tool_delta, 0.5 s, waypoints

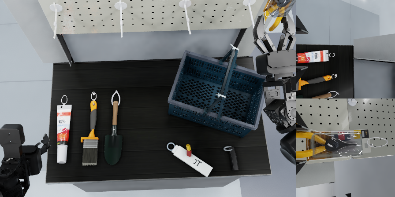R 280 663 441, -11 -37 92, 99 0 12, 49. L -325 965 239, -2 70 71, 100 -1 4, 57. Camera 1186, 0 94 35, 100 0 0

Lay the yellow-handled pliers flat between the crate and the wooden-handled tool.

R513498486500500500457 L500500500500500500501
